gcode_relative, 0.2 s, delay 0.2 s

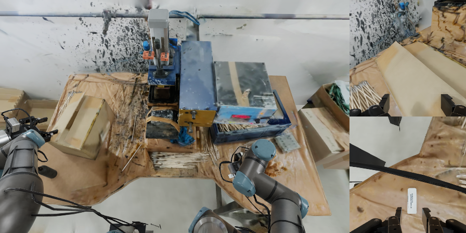R 320 -279 64, 0 0 -100, 94 33 0, 36. L 465 610 204, 66 -47 -58, -65 -75 -13, 80. Camera 77 16 996, 50 2 -87, 4 -100 0

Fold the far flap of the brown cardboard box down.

T1 G91 G1 X0.5 Y1.1 Z-16.7 A0.0 B0.0 C0.5 S26.9
T2 G91 G1 X-8.4 Y12.3 Z15.9 A-0.2 B0.2 C0.0 S79.8
